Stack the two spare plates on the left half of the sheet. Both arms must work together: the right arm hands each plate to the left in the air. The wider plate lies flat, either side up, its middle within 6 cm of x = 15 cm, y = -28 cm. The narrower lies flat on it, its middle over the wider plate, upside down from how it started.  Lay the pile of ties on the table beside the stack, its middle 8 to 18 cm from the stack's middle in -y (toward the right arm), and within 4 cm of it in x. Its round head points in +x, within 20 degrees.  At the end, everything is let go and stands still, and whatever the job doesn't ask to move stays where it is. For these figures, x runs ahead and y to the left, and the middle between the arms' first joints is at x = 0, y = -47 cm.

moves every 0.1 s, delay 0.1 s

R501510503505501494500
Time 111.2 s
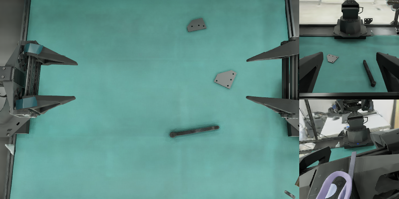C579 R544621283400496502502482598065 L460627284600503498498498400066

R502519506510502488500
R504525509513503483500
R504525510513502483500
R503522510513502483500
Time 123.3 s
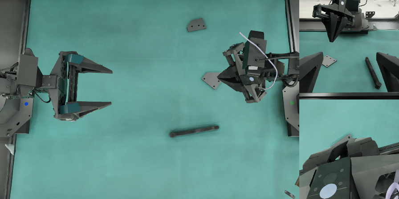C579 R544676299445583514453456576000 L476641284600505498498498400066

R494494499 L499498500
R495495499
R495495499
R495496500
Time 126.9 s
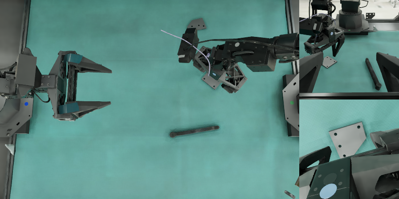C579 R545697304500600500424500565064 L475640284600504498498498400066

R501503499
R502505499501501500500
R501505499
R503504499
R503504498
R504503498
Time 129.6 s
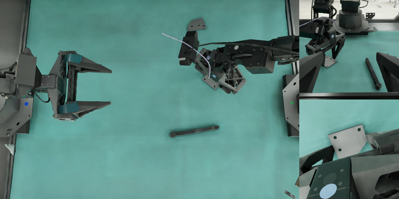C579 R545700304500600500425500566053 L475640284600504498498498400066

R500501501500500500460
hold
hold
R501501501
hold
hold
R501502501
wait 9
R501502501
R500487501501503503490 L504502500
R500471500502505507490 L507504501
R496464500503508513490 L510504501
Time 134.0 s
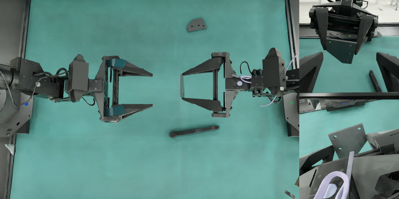C579 R516656288402521505502485599053 L499647284600502499499499400066

R491489496495499509490 L506496501
R492490496496499507490 L505495501501500498500
R491488497496499508490 L505495501
R490487496495499509490 L505495501
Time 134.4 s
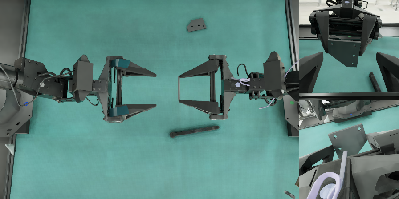C579 R514654286401512503502492600053 L500647283600502498498499400066

R490486496495499509490 L505495502
R490486495495499509490 L505494501
R491488496496499508490 L504495501
R493490497498499506490 L503495502
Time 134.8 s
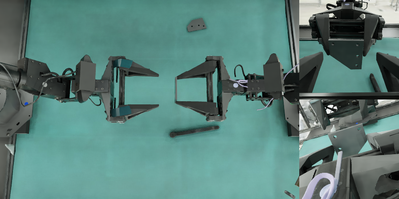C579 R512652285400505502502498600053 L502647283600501498498499400066

R495492499499500503490 L502495501
R496492499 L501495501
R496493499 L501495502
R496492499 L501495501
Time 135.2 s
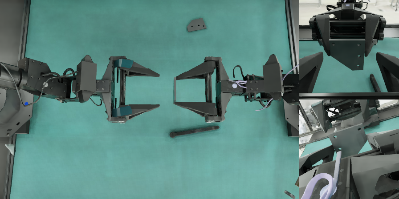C579 R511652285400503502502499600053 L502647283600501498498499400066

R497494500 L501495501
R498495500 L500496502
R500497500 L500497501
R500498500 L500497501
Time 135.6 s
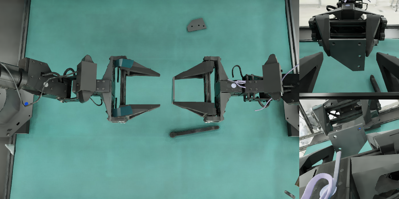C579 R511650285400502502502500600053 L502646283600501498498500400066

L500497501
hold
hold
hold
hold
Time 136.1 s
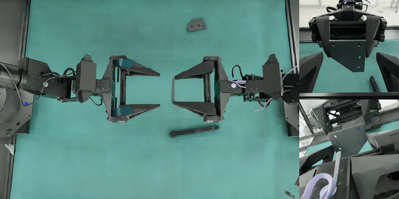C579 R511650285400501502502500600053 L502646283600500498498500400066

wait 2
L508501501
L514501502
L516503503
L515506505
L511506504
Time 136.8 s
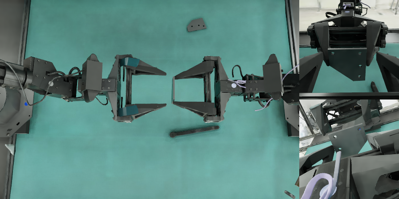C579 R511650285400501502502500600053 L506644284600499498498501400066

L508507503
L508506503
L509506503
L510506502
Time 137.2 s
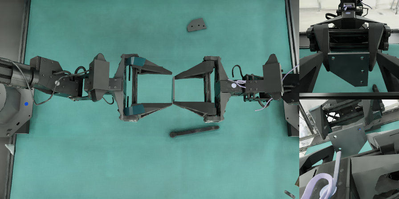C579 R511650285400501502502500600053 L510645284600499498498501400066

L509506502
L506506502
L503505502
L502505502
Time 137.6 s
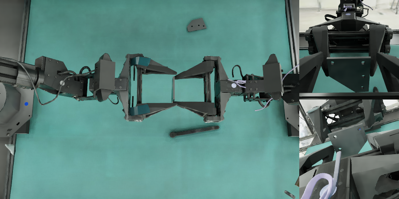C579 R511650285400501502502500600053 L512645284600499498498501400066

L501505502
L501504502
L500505501
L500502502
hold
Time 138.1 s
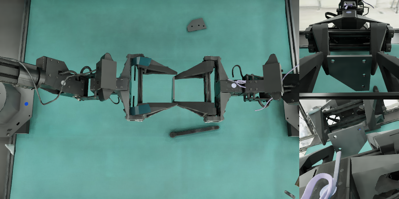C579 R511650285400501502502500600053 L512646284600500498498500400066

hold
hold
hold
hold
L500500500500500500460
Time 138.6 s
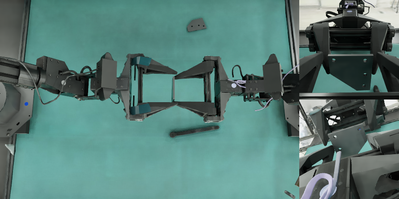C579 R511650285400501502502500600053 L512646284600500498498500400066

L500501499500500500460
L500500500500500500460
L500500500500500500460
L500500500500500500460
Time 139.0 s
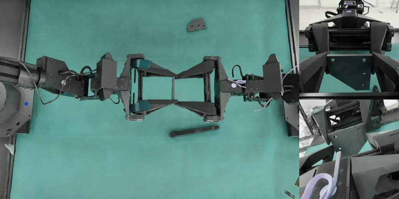C579 R511650285400501502502500600053 L512646284600500498498500400053

hold
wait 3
R500500500501500500514
R500500500500500500512
R500500499500499500511
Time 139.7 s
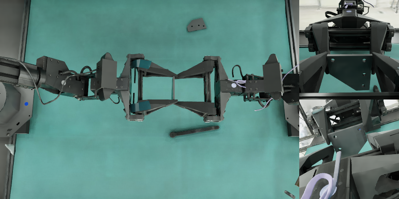C579 R511650285400501502502500600058 L512646284600500498498500400053

hold
hold
hold
hold
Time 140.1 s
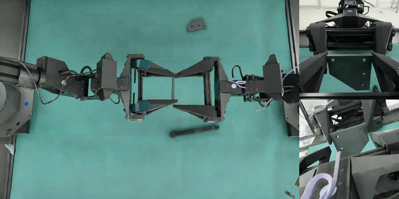C579 R511650284400501501501499600064 L512646284600500498498500400053

R514502504502501496500 L486502503500499504490
R527503505505502492500 L471505505500498510490
R528506506505502492500 L470503506500498509490
R525514512507503487500 L471507511500497513490
R522520519509505483500 L471512517500496517490
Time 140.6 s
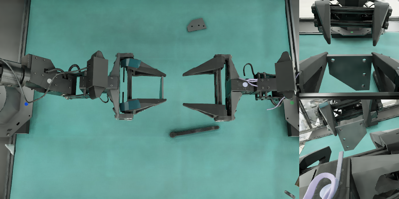C579 R518649286400508503502494600064 L504648286599512500500499400053

R520525526510507480500 L469517521500495521490
R517527528510507479500 L470519523499494522490
R514529530508507478500 L471521524499493522490
R511528530508506478500 L471523524498493522490
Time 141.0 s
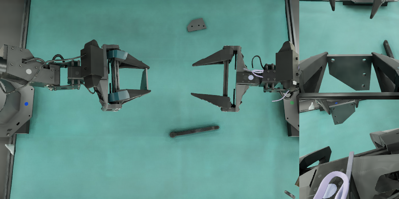C579 R523655293404527511506482598064 L495654293594534506506499400053

R507525531507505478500 L472522524498493521490
R505524531506505479500 L473522524498493521490
R505525532506504478500 L474521524497493521490
R505527532505504477500 L477519524497493521490
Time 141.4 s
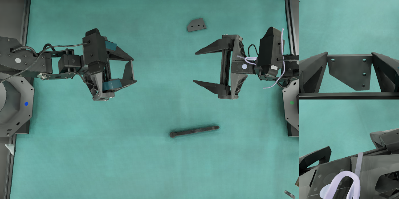C579 R526664305417551521507472596064 L484664302578561512516499401053

R505527532504503476500 L477517524496492520490
R505527533503502477500 L477517524496492520490
R506527533501501477500 L477518525495491520490
R506526533499502477500 L477521524494491521490
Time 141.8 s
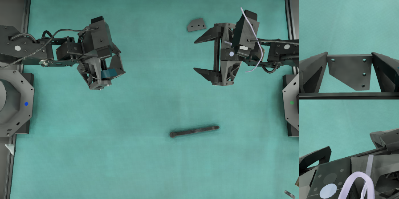C579 R528672316434571526499465594064 L476670310559579516526499403053

R506526532497502477500 L477522523494491521490
R505526532497500477500 L478521523493491520490
R506525533496499477500 L478523522493492520490
R507526534495499477500 L478524521492492519490
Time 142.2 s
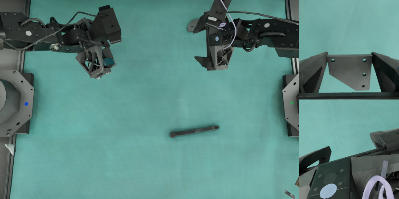C579 R529681327456587524491470595064 L468678318536592514537500407053

R507525533494499479500 L480526519492492519490
R507525533493498479500 L481528517491493520490
R507523531492497481500 L487530512491496519490
R507520526491497483500 L493528507492497516490
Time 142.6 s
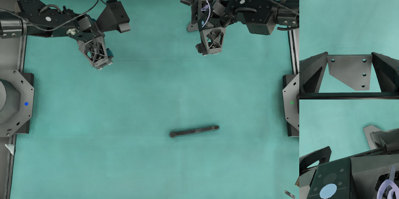C579 R531688337476596517484479596064 L462687323515599508544500410053

R506516521492498487500 L496524504493499513490
R504510513495499491500 L498514502496500508490
R503508510495499493500 L498511501498500504490
R503507510495498494500 L499509501
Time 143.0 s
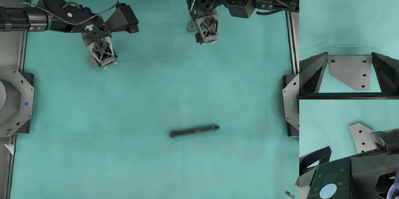C579 R532693344490599509479489597064 L461695325501600501546500411053

R503507510496499495500 L500509501
R503505510497499495500 L499508502
R503505508496499495500 L498508501
R503504507496498496500 L497508500
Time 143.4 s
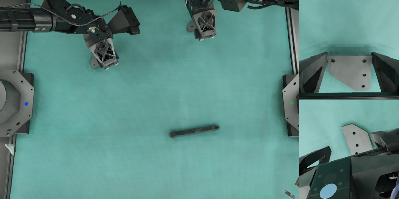C579 R532696348496600504477495597064 L462698325501600501546500411053

R503504507497499496500 L497508500
R503504507497499496500 L496508499
R502502505498499498500 L495506499
R503501503 L495504499
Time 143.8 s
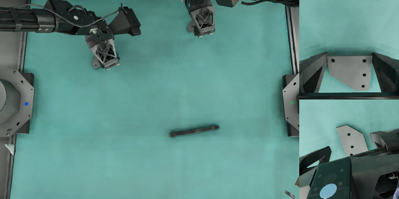C579 R533697349500600501476499597064 L462700325502600501546500411053

R503500501 L495504499
L495504499
R502499500 L495504499
L495504499
R502499500 L495504499
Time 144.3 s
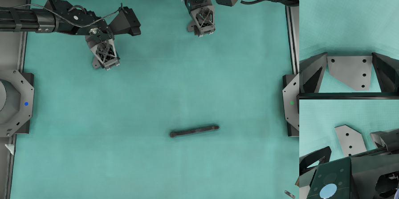C579 R533697350500600501476499597064 L462700325502600501546500411053

L495504499
L495503499
L495504499
L495504499
